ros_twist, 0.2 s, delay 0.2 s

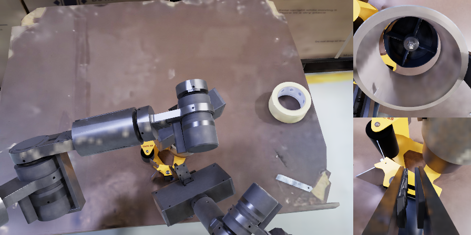R 345 -1 78, 66 34 -66, 46 -89 0, 7. L 420 -22 117, 15 3 -99, 54 -84 5, 85. Camera 2 -13 1038, 45 1 -89, 2 -100 0

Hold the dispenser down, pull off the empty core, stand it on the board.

right_twist: {linear: {x: 0.000, y: 0.000, z: 0.000}, angular: {x: 0.00, y: 0.00, z: 0.00}}
right_gripper: {position: 0.006}
left_twist: {linear: {x: -0.001, y: -0.002, z: 0.001}, angular: {x: 0.00, y: 0.01, z: 0.01}}
left_gripper: {position: 0.072}
